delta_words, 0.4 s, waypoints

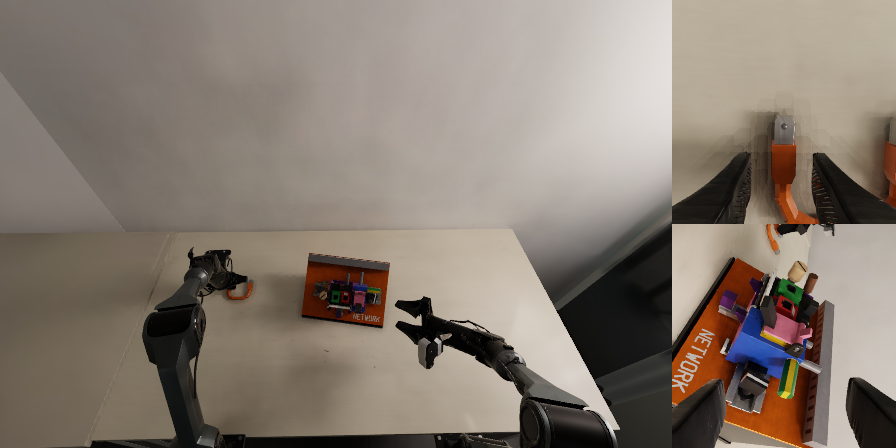R 190 746 348, -79 34 51, -14 -91 38, 70. L -351 898 520, -2 97 26, 100 1 7, 36. Camera 926, 2 74 67, 100 -2 0

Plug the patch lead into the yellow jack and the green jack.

R away 1 tipaway 0 close 1 L down 8 away 3 cw 1 close 1
